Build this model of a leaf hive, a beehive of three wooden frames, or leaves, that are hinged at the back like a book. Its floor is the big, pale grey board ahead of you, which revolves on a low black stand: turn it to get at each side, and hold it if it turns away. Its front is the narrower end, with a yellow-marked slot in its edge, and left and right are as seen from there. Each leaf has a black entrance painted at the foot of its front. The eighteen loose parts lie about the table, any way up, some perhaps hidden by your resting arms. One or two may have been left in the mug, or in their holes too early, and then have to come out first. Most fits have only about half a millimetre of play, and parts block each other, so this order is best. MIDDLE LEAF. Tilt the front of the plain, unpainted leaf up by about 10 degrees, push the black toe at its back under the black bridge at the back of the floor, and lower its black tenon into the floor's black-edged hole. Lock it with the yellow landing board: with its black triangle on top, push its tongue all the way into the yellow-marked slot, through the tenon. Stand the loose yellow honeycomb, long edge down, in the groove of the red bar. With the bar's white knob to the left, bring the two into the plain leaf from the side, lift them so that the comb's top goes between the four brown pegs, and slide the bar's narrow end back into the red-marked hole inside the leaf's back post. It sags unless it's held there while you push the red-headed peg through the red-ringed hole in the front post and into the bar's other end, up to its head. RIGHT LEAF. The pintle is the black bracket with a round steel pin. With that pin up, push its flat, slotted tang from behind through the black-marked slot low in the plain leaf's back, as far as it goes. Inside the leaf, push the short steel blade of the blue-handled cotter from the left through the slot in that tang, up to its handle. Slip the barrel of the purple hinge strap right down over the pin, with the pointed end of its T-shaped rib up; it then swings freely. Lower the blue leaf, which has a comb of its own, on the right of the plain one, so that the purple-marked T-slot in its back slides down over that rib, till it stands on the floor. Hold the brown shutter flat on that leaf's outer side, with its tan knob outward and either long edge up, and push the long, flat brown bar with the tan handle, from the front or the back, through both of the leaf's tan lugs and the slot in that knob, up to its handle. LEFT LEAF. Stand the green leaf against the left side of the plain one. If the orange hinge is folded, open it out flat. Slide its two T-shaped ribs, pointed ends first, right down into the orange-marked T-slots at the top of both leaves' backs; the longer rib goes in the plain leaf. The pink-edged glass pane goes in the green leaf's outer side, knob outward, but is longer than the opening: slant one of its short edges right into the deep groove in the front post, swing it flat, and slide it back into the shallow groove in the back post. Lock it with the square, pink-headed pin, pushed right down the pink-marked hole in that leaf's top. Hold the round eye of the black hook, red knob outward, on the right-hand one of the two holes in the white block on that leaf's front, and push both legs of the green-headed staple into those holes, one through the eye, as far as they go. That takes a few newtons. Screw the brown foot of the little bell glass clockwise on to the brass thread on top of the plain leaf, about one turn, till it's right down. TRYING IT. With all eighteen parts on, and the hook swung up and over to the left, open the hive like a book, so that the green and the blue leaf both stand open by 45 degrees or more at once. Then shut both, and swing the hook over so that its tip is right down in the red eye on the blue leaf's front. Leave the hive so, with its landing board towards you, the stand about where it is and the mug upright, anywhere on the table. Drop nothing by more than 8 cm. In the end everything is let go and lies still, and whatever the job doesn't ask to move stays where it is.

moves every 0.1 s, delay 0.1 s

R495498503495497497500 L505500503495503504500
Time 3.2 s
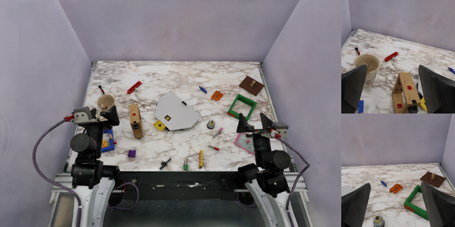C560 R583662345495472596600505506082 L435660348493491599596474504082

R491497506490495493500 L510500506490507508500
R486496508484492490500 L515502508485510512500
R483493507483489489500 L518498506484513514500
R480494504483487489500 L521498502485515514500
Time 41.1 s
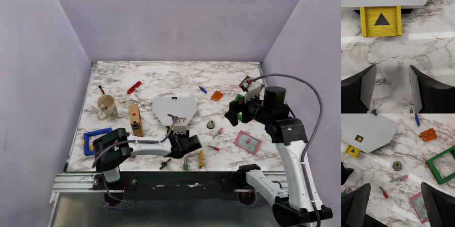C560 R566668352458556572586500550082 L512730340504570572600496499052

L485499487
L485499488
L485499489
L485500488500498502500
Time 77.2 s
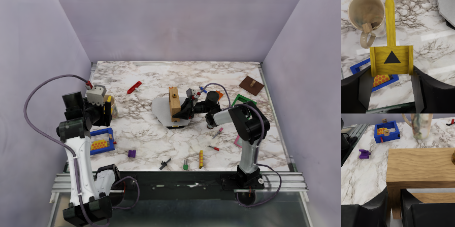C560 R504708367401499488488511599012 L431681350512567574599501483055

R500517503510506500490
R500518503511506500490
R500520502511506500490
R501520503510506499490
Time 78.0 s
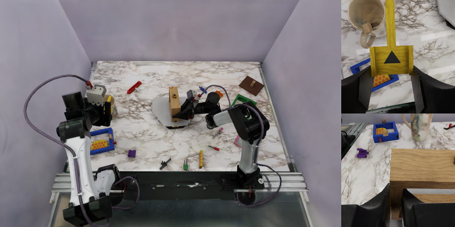C560 R504708367401498489488505599013 L431681350512567574599501483055

R501520503506506498490
R501520503506506498490
R501520503506506498490
R501518503504506498490
R501516503503506498490
R501514504501506498490
R501513504500506498490
R500511504499506498490
R500509504497506498490
R500507505496506498490
R500505505494506498490
R500504505493506497490
R500502505492507497490
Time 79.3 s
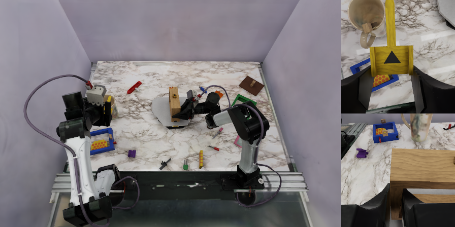C560 R504708367401498489488505599013 L431681350512567574599501483055

R500500506491507497490
R500498506490507498490
R500496506490506498490
R500495505491506498490
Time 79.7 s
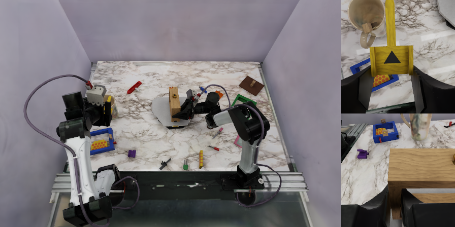C560 R503708367401499489489510599012 L431681350512567574599501483055

R500493503492506498490
R501492501493506499490
R501492500494505499490
R501492499495504499490
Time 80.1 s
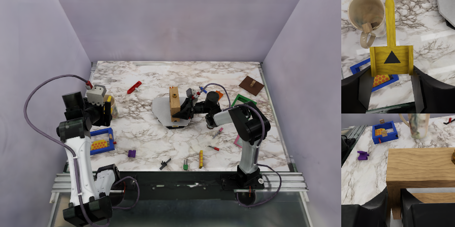C560 R503708367400499491491514599012 L431681350512567574599501483055

R501493499496504499490
R501493499496504499490
R501493498497503500490
R501494498497503500490
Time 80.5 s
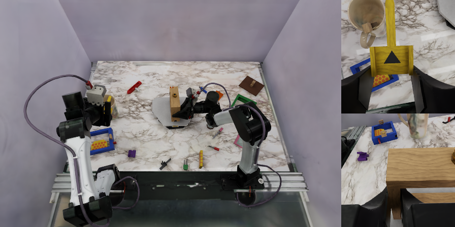C560 R503707368400500493493515599012 L431681350512567574599501483055

R500495498498502500490
R501497496
R501499495
R501500496
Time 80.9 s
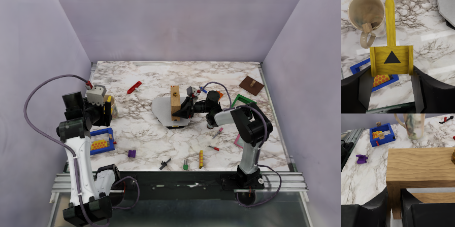C560 R504706368400500496496517598012 L431681350512567574599501483055

R500501497
R500501498
R500502498
R500502498
R500502498
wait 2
R499501499
R498501497
R497502496
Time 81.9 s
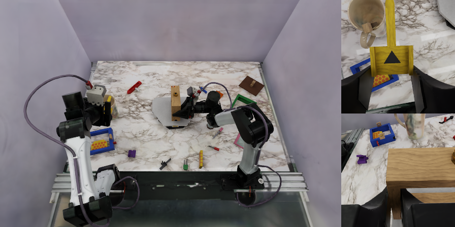C560 R504706368400500496496517598012 L431681350512567574599501483055

R497503495
R497502496
R496501497
R497500498
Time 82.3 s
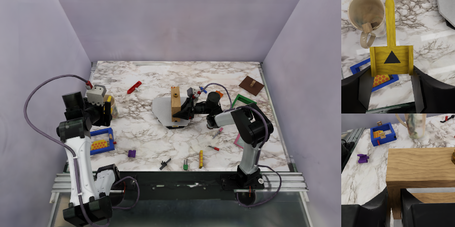C560 R504706367400500496496517598012 L431681350512567574599501483055

R497500499
R497500499
R497500499
R497500499
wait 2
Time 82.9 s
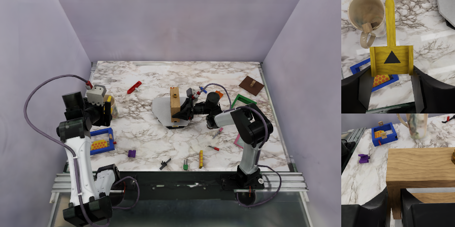C560 R503706366400500495495517598012 L431681350512567574599501483055

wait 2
R500500504
R501501506
R501501508
R501501510
R501501512
R500502513
R500502513
R501502513
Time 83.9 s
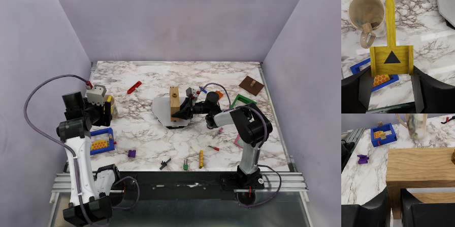C560 R503706367400500495495517598012 L431681350512567574599501483055

R502501511
R502501510
R502503508501500500490
R502503508502500500490
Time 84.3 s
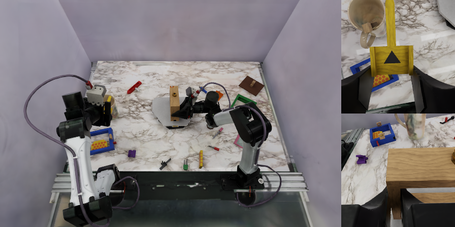C560 R503707368400500495495517598012 L431681350512567574599501483055

R502504508503500501490
R501505507504500501490
R501505507505500501490
R502506506505500500490
R502506505506501500490
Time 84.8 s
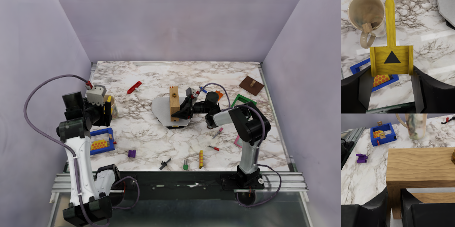C560 R503707368400499494494516599012 L431681350512567574599501483055

R502507505507501500490
R502509504507501500490
R502510504508501500490
R502510504508502501490
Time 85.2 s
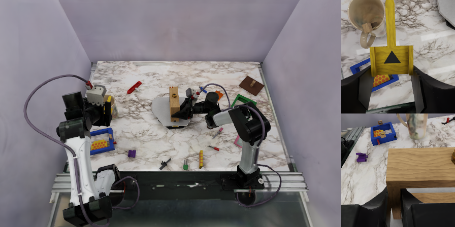C560 R503708367400499493493514599012 L431681350512567574599501483055

R502511504509502501490
R502513505509502500490
R502514505509503500490
R502516505509503500490
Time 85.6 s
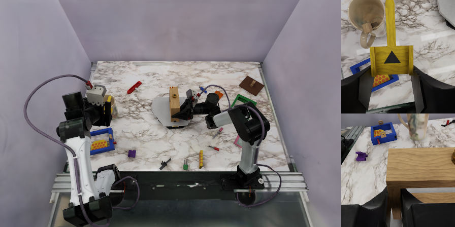C560 R503708367400498493493511599012 L431681350512567574599501483055

R502517505510503500490
R502518505510503499490
R502520506508503499490
R502519505505503498490
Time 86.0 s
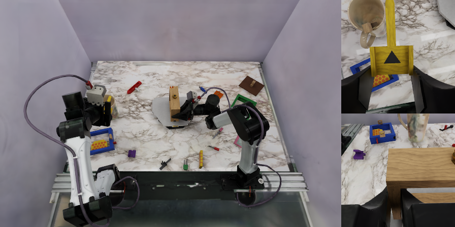C560 R503708367400497493493500600012 L431681350512567574599501483055

R502519503501502498490
R502518502498502497490
R502518502497502497490
R502518502496502497490
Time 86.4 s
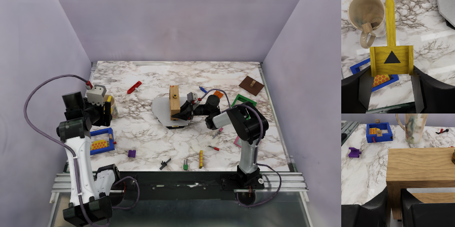C560 R503708367400497493493496600012 L431681350512567574599501483055

R502518502496502497490
R502518501496502497490
R502518501495502497490
R502517501495502497490
